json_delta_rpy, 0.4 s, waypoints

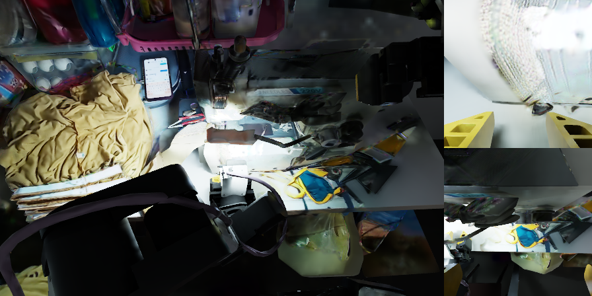R 277 -271 396, 48 0 -88, 1 -100 0, 94. L 291 -47 64, 87 4 -49, 3 -100 -2, 40. Camera 49 -2 649, 49 -5 -87, -6 -100 3

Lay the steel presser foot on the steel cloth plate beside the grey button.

{"right": {"position": {"x": 0.0, "y": 0.0, "z": 0.2}, "rotation": {"roll": 0.0, "pitch": 0.0, "yaw": -0.1}}, "left": {"position": {"x": 6.9, "y": -24.4, "z": -23.5}, "rotation": {"roll": -1.1, "pitch": 1.3, "yaw": -1.4}, "grip": 0.41}}
